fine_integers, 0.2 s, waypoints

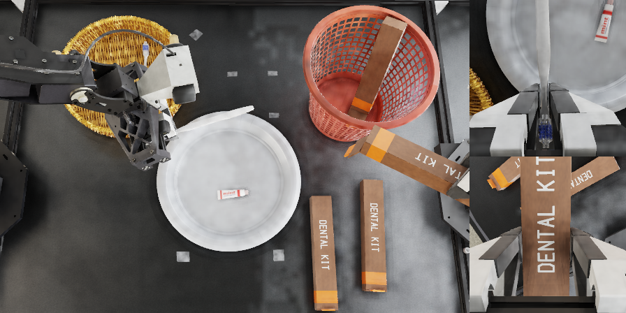R -27 -282 266, -12 37 -92, 79 -53 -32, 34. L 81 96 131, 1 -39 -92, -96 -26 10, 6. Camera -155 2 803, 28 -1 -96, 0 -100 1
-2731,-28189,26562,-24444,-12434,-828,3447,8072,9552,13145,22470,-16785,3566,570

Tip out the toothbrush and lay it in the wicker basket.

-568,-29607,31627,-25261,-8078,292,0,10577,12766,13330,25211,-13651,3658,0
